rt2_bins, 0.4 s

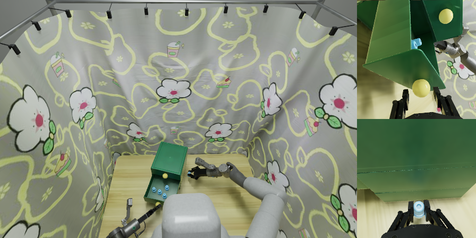R 491 -59 95, 24 81 -54, 96 -28 0, 18. L 272 145 116, 62 -76 -21, -9 -33 94, 45. Camera -81 47 1257, 68 -3 -73, -3 -100 1

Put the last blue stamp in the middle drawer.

0 128 128 132 128 128 128 255 128 128 128 128 128 128 92
